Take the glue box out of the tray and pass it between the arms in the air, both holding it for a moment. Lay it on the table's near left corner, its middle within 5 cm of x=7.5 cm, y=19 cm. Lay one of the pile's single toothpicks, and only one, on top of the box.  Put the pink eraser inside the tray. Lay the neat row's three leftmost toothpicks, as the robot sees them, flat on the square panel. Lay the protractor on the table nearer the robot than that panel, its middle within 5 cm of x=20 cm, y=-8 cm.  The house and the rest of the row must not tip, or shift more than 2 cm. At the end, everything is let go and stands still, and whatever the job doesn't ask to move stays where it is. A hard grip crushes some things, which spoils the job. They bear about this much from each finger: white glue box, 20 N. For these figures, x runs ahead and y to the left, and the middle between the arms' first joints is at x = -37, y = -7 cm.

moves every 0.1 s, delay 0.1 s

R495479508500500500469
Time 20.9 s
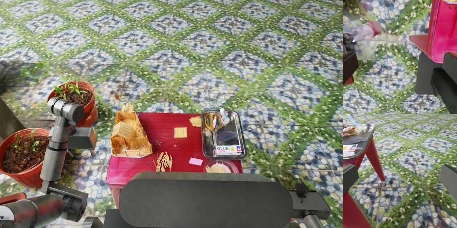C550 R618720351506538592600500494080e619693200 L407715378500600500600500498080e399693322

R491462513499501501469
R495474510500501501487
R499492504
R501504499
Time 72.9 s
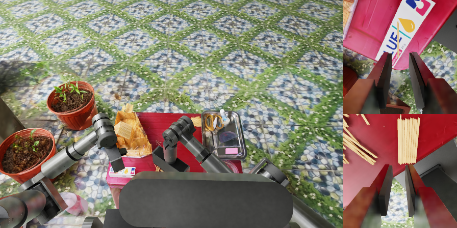C550 R500736359500600500578500438012e564680318 L443726371499600500545501411015e386685329

hold
hold
hold
R505509506e504501502
R515526515e512505503
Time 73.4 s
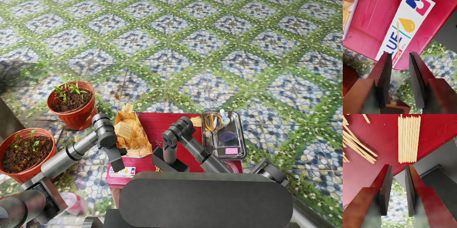C550 R500736360500600501579500438012e565680318 L443726371499600500545501411015e386685329

R519529516e514506503
R512515508e507503502
R504503502
hold
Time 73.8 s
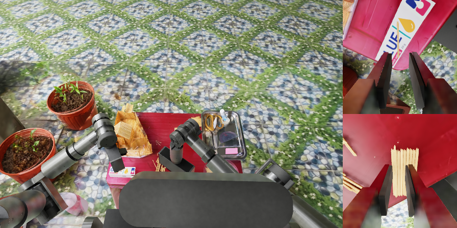C550 R506744365500600501578500437012e569682319 L443726371499600500545501411015e386685329

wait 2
R500501500
R500502500
R500503500
R500503500
R500503500
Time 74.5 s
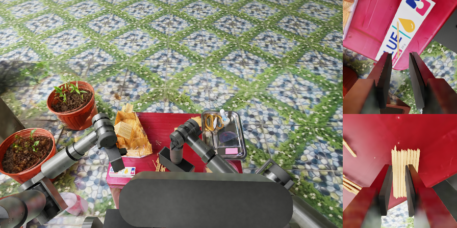C550 R506745365500600501578500438012e570682319 L443726371499600500545501411015e386685329

R500502500
R500502500
R500503500
R500503500
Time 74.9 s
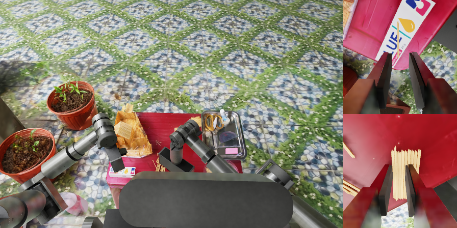C550 R506746365500600501578500438012e569682319 L443726371499600500545501411015e386685329

R500503500
R500500500
R500500500
R500500500
R501499500
R501499500
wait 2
R500501500
R501501499500500500508
R502501498500500500508
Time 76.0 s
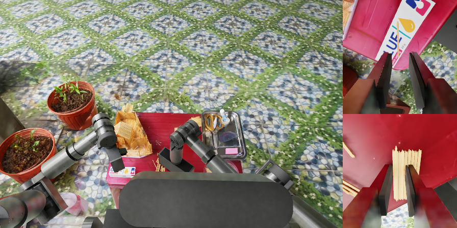C550 R506746365500600501578500438014e569682319 L443726371499600500545501411015e386685329

R502501499
R502500499
R502500498500500500509
R503501498500500500509
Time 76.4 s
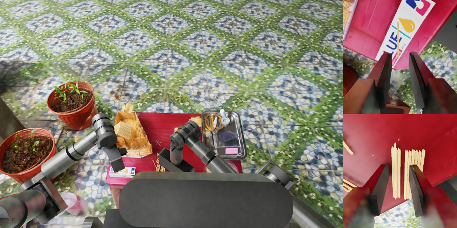C550 R506746364500600501579501438023e570683318 L443726371499600500545501411015e386685329

R503501499
R502500499
hold
hold
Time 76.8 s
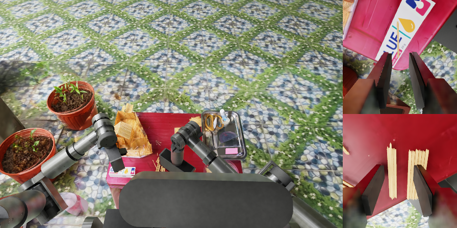C550 R506746364500600501579501438028e571684318 L443726371499600500545501411015e386685329

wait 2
R501498500
R500495500
R499496501500500500483
R498498501500500500483
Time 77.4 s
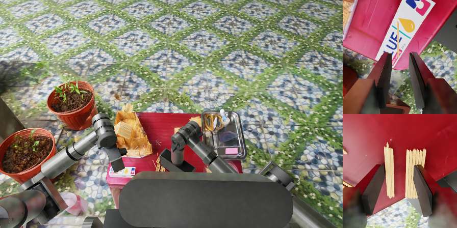C550 R507745363500600501579500438023e571684318 L443726371499600500545501411015e386685329

R498498501500500500495
R498498501
R498499502
R497499502
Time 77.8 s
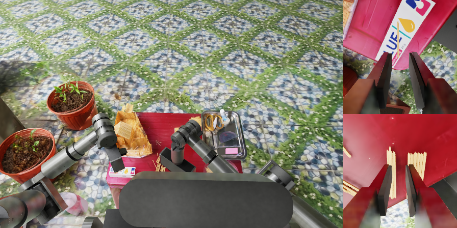C550 R507745364500600501578500438013e571683319 L443726371499600500545501411015e386685329

R497498501
R498498501
R498499501
hold
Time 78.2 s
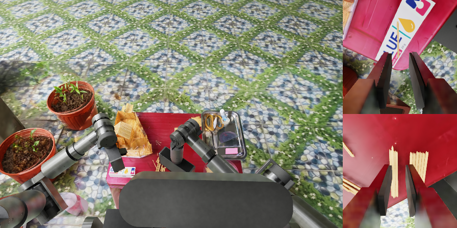C550 R507744364501600500578500438013e570682319 L443726371499600500545501411015e386685329

hold
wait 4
R499500501
R499501501
R499501501
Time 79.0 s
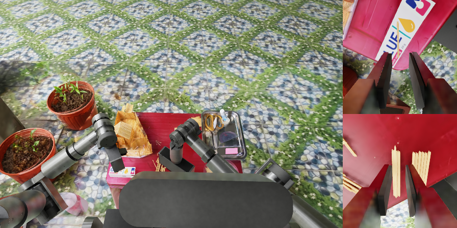C550 R506744365501600501578500438013e569682319 L443726371499600500545501411015e386685329

R499502501
R499502500
R500502500
R500503500
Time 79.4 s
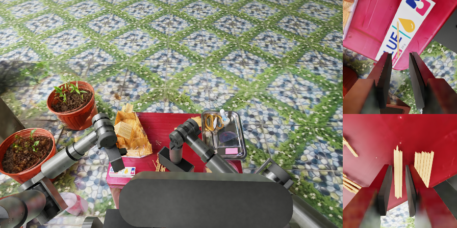C550 R506745365500600501578500438013e569682319 L443726371499600500545501411015e386685329

R500503500
R500503500
R500503500
R500503499
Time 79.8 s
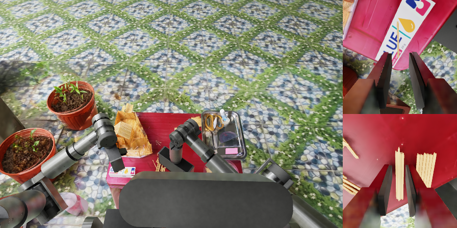C550 R506746365500600501578500438013e569682319 L443726371499600500545501411015e386685329

R500503499
R500503500
R500502500
R500502500
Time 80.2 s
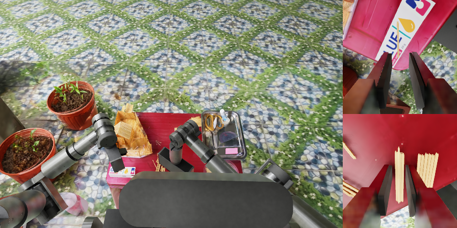C550 R505747365500600501578500438013e569682319 L443726371499600500545501411015e386685329

R500500500
R500500500
R501500500
R501499500
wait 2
R500501500
R500501500500500500494
R500500499500500500494
hold
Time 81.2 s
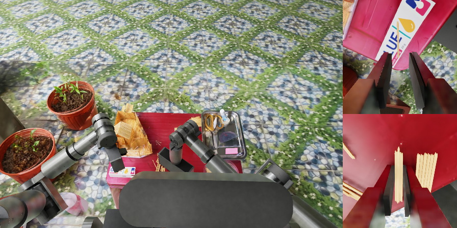C550 R506747365500600500578500438007e569682319 L443726371499600500545501411015e386685329

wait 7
R500493500
R500487500
R499481505
R500476509
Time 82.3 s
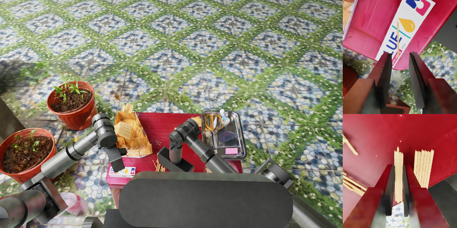C550 R506744365500600500578500438007e569681319 L443726371499600500545501411015e386685329

R499484508
R499496504
hold
hold
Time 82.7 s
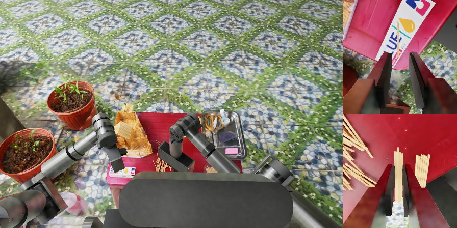C550 R506738368500600501578500438006e569679322 L443726371499600500545501411015e386685329

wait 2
R500500501e500500500
R499500505501497501500e501500500
R498500510502495502500e501500501
R497501515503493503500e501499501
R497502519503490503500e502499502
R498502523504489504500e502498502
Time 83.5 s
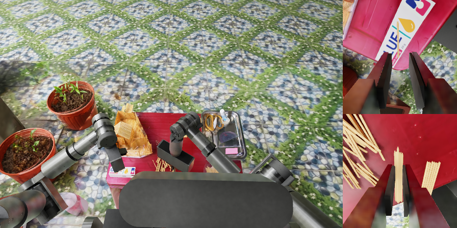C550 R504739372497600504584505447006e569678322 L443726371499600500545501411015e386685329

R498501528505488504500e503499502
R499502530506486504500e502498503
R500502532507485503500e503499503
R501501534508484503500e503498503
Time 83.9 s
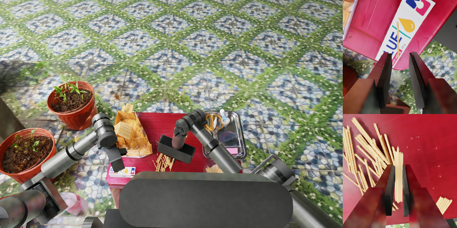C550 R503739382490599510592513464007e569678323 L443726371499600500545501411015e386685329

R502500536509484502500e504498503
R504501536510484501500e504498503
R504500536511483501500e504498503
R506500536511483500500e504498503
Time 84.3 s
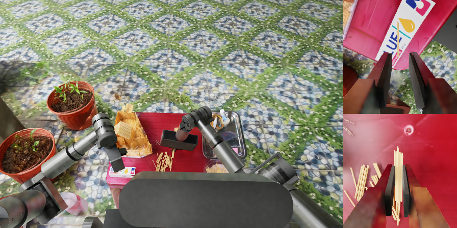C550 R504739400483596522598519495007e571677324 L443726371499600500545501411015e386685329

R508500534510484498500e503497504
R508499532510485498500e503497504
R508499530510486498500e503498503
R509500528510487497500e503499503
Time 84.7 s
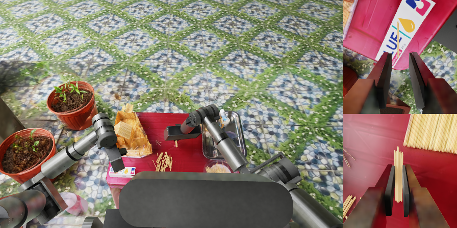C550 R507739414478592533596514523006e572676325 L443726371499600500545501411015e386685329

R509499526509488497500e503498503
R509499522508490497500e503498503
R508499518507492497500e502499502
R507499514506493497500e501498502
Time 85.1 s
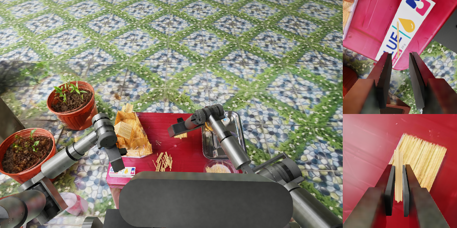C550 R511738425477588541591505541006e573675326 L443726371499600500545501411015e386685329

R504499510504495498500e501498502
R503500506502497499500e500498502
R502500503e499498501
hold
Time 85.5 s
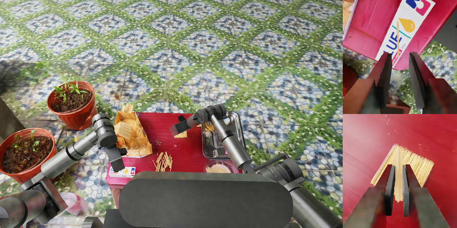C550 R513738428476586544588500547006e574675327 L443726371499600500545501411015e386685329

hold
hold
hold
R501505500e498500499
R502514500e497502497
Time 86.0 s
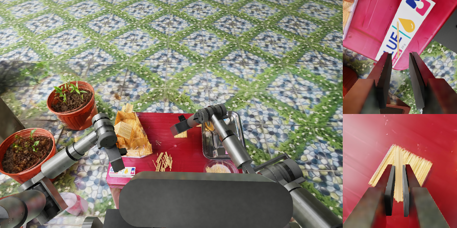C550 R513738429476586544588500547006e574675327 L443726371499600500545501411015e386685329

R501516498e497502497
R501508498e499501499
hold
hold
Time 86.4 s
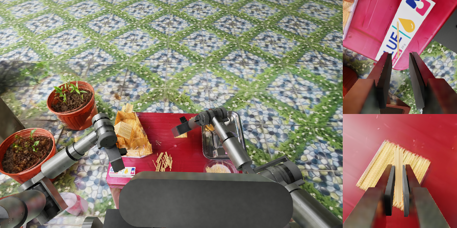C550 R515742430476586545589500547007e573676326 L443726371499600500545501411015e386685329

hold
hold
R500500500500500500511
R500500500500500500511
hold
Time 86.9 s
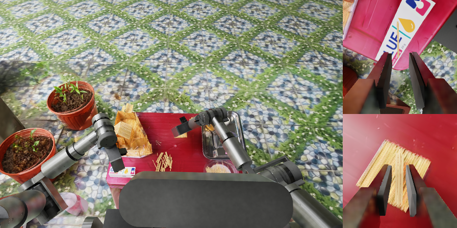C550 R515742430476586545589500547015e573676326 L443726371499600500545501411015e386685329

hold
hold
hold
R501490498
R502480496
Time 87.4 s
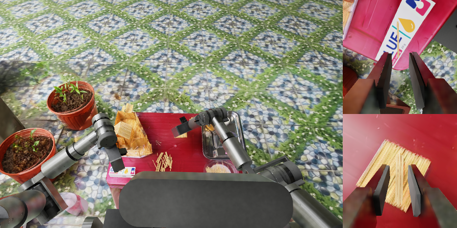C550 R515742429476586545588500547017e574676326 L443726371499600500545501411015e386685329

R515469493500501500512
R529460491501501500512
R521477495
R507495500
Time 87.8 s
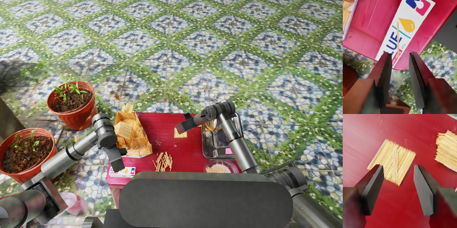C550 R521729425477586545589500546029e578680324 L443726371499600500545501411015e386685329

hold
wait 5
R503501500499501500500e500499501
R510503502497506500500e500498502
R519504505496512500500e501496504
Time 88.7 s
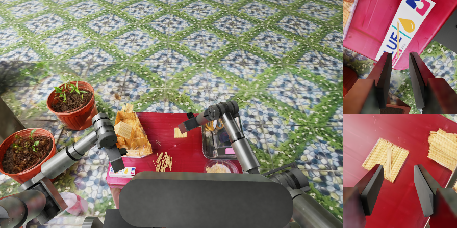C550 R523729425478587545590500544029e579681324 L443726371499600500545501411015e386685329

R527505506494517501500e502495505
R535506506493522501500e501493506
R539506506493526501500e501492507
R542506505492529501500e502491508
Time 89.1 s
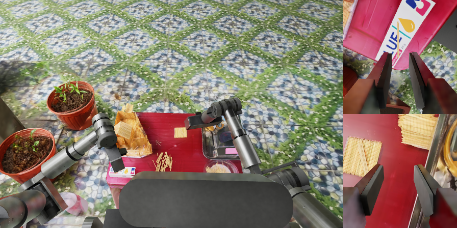C550 R535732426488590541599505516029e579679325 L443726371499600500545501411015e386685329

R544505503492530500500e502489509
R545504501493531500500e502490509
R544503498494531500500e503491507
R541502496495530499500e503492507
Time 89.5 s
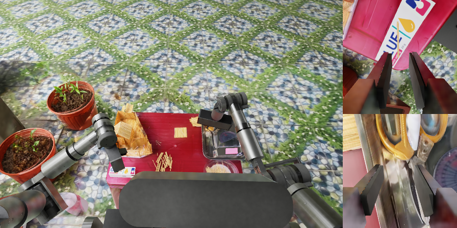C550 R554734426505595532595506469029e580675329 L443726371499600500545501411015e386685329

R536501496497527498500e502492506
R531500495498523499500e502493505
R525500495498519499500e502494505
R518499496498515499500e501494505
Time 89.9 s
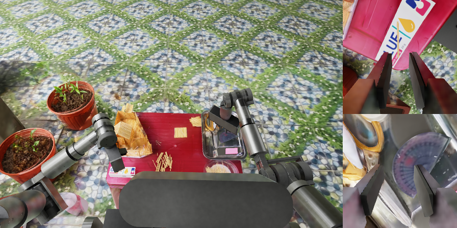C550 R569735423517596523575502434029e581672331 L443726371499600500545501411015e386685329

R510499498499508500500e501496503
R503499500e500499501
hold
hold
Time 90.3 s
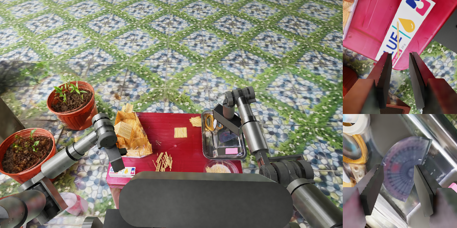C550 R573735422520596519568501426029e581671332 L443726371499600500545501411015e386685329

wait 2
R502507501e500500500
R505521502e502501499
R505524501e502502500
R503513499e501501500
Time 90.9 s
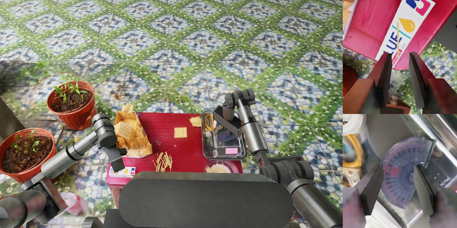C550 R574740423520596519568501427029e581671332 L443726371499600500545501411015e386685329

R501503499
hold
hold
hold
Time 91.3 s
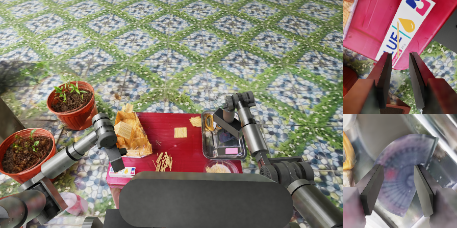C550 R574742423520596519568501427029e582671332 L443726371499600500545501411015e386685329

R500501500
R500502500
R500502500
R500502500
R500502500
R500503500
R500503500
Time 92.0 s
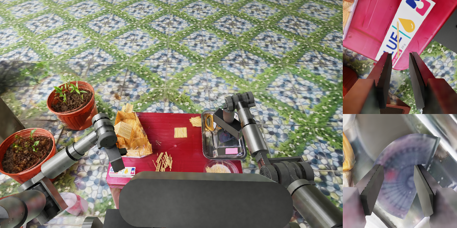C550 R574743423520596519568501427029e582671332 L443726371499600500545501411015e386685329

R500502500
R500502500
R500503500
R500503500
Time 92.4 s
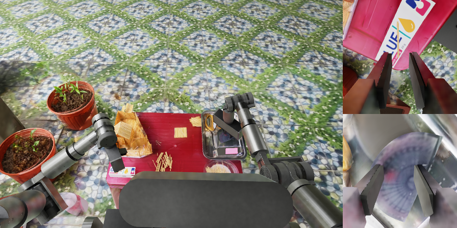C550 R574744423520596519568501427029e582671332 L443726371499600500545501411015e386685329

R500502500
R500502500
R500503500
R500500500
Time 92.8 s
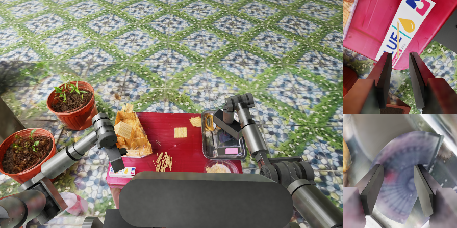C550 R574745423520596519568501427029e582671332 L443726371499600500545501411015e386685329

R500500500
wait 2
R500501497
R499501494
R499501494
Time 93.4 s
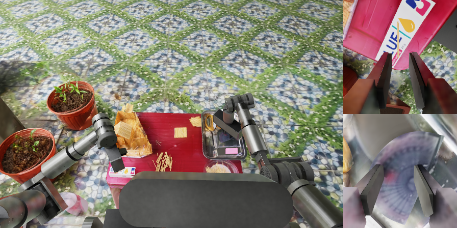C550 R574745423520596520568501426029e582672331 L443726371499600500545501411015e386685329

R499501494
R499501495
R499501495
R500501495
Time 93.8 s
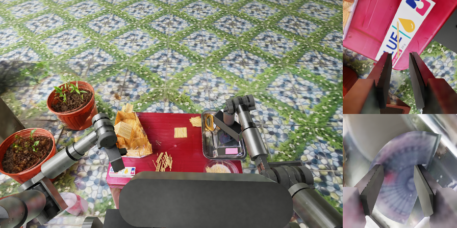C550 R575744421520596520567502426029e582675329 L443726371499600500545501411015e386685329

R499501496
R499501496
R499501496
R499501497
